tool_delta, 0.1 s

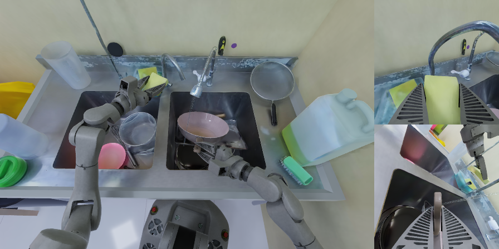R 52 707 288, -65 47 60, 17 -68 71, 18. L -145 588 564, 46 31 83, 87 2 -49, 79. Base. Camera 754, 0 87 49, 100 -1 0

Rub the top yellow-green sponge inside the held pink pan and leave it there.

R500500500500500500495 L490558501497500504497 B500500500
